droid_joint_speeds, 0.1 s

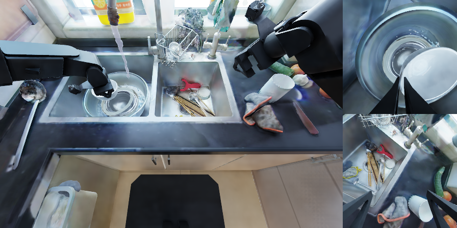R joints -47 46 44 -121 -40 -14 89, 560 -213 403, 61 5 -79, 51 -79 34, 99. L joints 80 -45 -114 79 -110 19 57, 577 306 196, 5 10 -99, 88 47 9, 8. Torso joints 73. Base. Camera 217 24 655, 50 0 -87, 0 -100 0

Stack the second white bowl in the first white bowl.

[0.00, 0.00, 0.00, 0.00, 0.00, 0.00, 0.00, 0.01, 0.23, -0.18, 0.12, 0.21, 0.42, -0.57, 0.51, 1.00, 0.000, 0.000, 0.000, 0.00]
